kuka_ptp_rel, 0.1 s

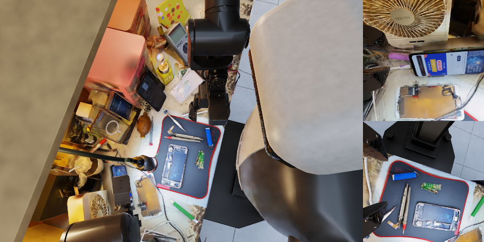R joints 82 -132 -50 -148 -57 50 1, 168 -99 122, -8 30 -95, 97 26 0, 75. L joints -67 58 -87 -120 74 85 23, 352 300 87, 20 19 -96, -89 -38 -26, 26. Camera 207 107 884, 6 -23 -97, -97 -25 0

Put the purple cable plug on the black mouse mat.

R: PTP_REL {A1 -0.03, A2 0.05, A3 0.02, A4 -0.06, A5 0.01, A6 0.01, A7 0.00}
R: GRIP(75.5)
L: PTP_REL {A1 -0.20, A2 -0.27, A3 -0.62, A4 0.21, A5 -0.63, A6 -0.02, A7 -0.24}
L: GRIP(24.1)
